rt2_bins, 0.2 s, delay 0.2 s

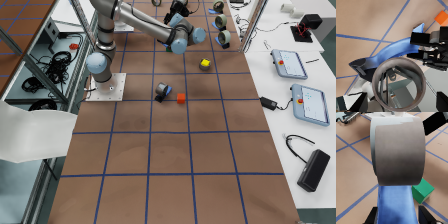R 451 -145 174, -47 58 -67, 73 68 9, 54. L 426 -71 252, -42 -72 -55, 56 -68 47, 88. Camera 430 -1154 989, -1 50 -86, 100 0 -1

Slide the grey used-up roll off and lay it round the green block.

0 128 128 128 128 128 128 214 125 123 124 128 128 128 0
